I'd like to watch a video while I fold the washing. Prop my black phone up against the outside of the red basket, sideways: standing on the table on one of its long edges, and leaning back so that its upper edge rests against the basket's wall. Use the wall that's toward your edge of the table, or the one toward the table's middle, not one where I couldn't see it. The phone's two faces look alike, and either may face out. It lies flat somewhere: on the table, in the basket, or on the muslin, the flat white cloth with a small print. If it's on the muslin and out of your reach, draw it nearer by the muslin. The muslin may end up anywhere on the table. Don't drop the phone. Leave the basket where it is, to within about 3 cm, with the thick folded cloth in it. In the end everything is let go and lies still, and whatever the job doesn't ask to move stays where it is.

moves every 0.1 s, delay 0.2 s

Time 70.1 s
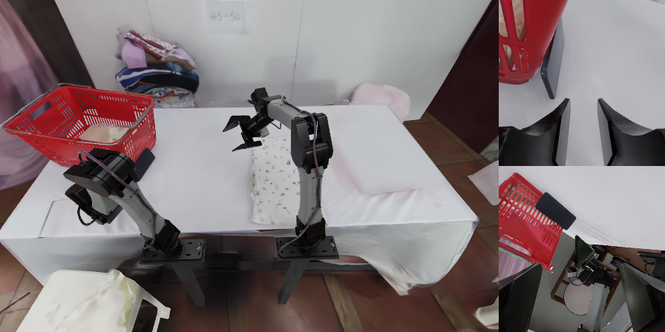C547 R482657433435575511542548423086 L389679402519507598594469484030

done
